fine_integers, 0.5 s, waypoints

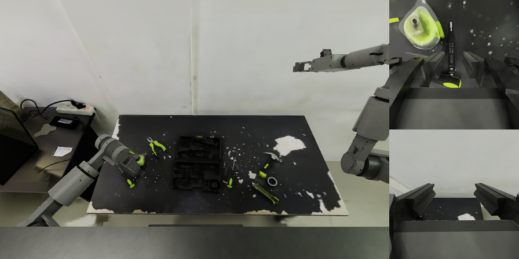R 740 -441 461, 74 1 -67, 1 -100 -1, 73. L 489 286 37, 12 -8 -99, -53 -85 1, 36. Base. Camera 107 0 919, 59 0 -81, 0 -100 0
73972,-44068,46146,-28578,-22,-12756,7343,48874,28635,3701,29679,-8495,2127,3607,0,0,0

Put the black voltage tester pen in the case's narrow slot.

74014,-44003,46085,-28544,68,-12761,7342,48841,28774,2802,29679,-8500,2122,3648,-44,-3,3
